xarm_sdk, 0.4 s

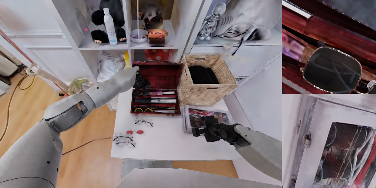R 325 -302 177, 34 -2 -94, 93 14 33, 80. L 639 34 99, 3 -27 -96, -39 88 -26, 73. Base. Head 0 58. Camera 160 60 804, 53 0 -85, 0 -100 0
right.set_servo_cartesian([325.2, -301.8, 176.9, 160.6, 3.8, 97.1])
right.set_gripper_position(755)
left.set_servo_cartesian([638.9, 33.7, 99.2, -164.8, -4.3, -157.6])
left.set_gripper_position(687)
base.move(0.0, 0.0, 0.0)
head.move(0.0, 57.6)

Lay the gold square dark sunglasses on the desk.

right.set_servo_cartesian([325.1, -301.8, 176.8, 160.7, 3.8, 97.1])
right.set_gripper_position(750)
left.set_servo_cartesian([638.4, 32.3, 96.6, -164.2, -4.5, -158.2])
left.set_gripper_position(694)
base.move(-0.1, 0.1, 0.0)
